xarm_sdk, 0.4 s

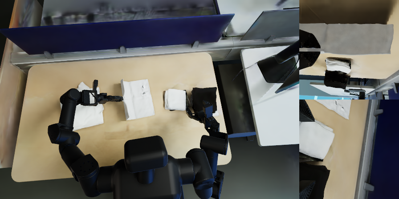R 375 -333 224, 80 21 -57, 26 -96 2, 108. L 470 151 132, 7 -86 -51, 3 -51 86, 9. Camera 75 -26 1302, 31 -2 -95, -8 -100 -1
right.set_servo_cartesian([375.3, -333.2, 224.1, 178.4, -55.4, 16.6])
right.set_gripper_position(850)
left.set_servo_cartesian([469.6, 150.8, 132.2, 120.4, -0.5, 4.2])
left.set_gripper_position(69)

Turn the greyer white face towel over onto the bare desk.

left.set_servo_cartesian([464.9, 211.0, 80.0, 121.2, -0.4, 4.2])
left.set_gripper_position(0)
